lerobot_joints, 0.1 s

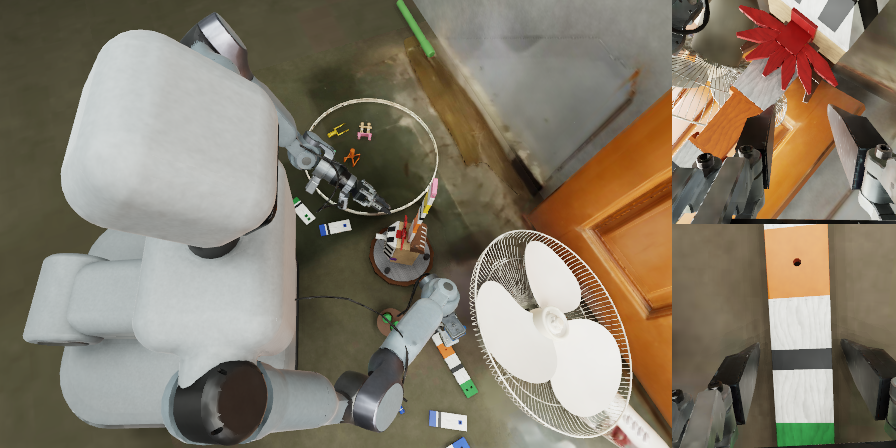R joints 155 -88 141 46 124 25 63, 489 -58 15, 18 -20 -96, -90 -43 -7, 55. L joints 111 -25 -18 -104 93 22 -22, 325 275 259, 82 -47 -34, 16 75 -64, 34. Camera 159 -190 1290, 1 38 -93, 100 -3 0
{"right_j1.pos": 154.6, "right_j2.pos": -87.7, "right_j3.pos": 140.6, "right_j4.pos": 45.5, "right_j5.pos": 123.8, "right_j6.pos": 25.0, "right_j7.pos": 62.9, "right_grip.pos": 55, "left_j1.pos": 111.2, "left_j2.pos": -25.4, "left_j3.pos": -17.6, "left_j4.pos": -103.8, "left_j5.pos": 92.6, "left_j6.pos": 22.2, "left_j7.pos": -22.1, "left_grip.pos": 34}

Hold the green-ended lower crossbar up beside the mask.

{"right_j1.pos": 154.5, "right_j2.pos": -87.8, "right_j3.pos": 140.6, "right_j4.pos": 45.3, "right_j5.pos": 123.8, "right_j6.pos": 25.0, "right_j7.pos": 62.7, "right_grip.pos": 55, "left_j1.pos": 111.2, "left_j2.pos": -25.4, "left_j3.pos": -17.6, "left_j4.pos": -103.8, "left_j5.pos": 92.6, "left_j6.pos": 22.2, "left_j7.pos": -22.1, "left_grip.pos": 34}
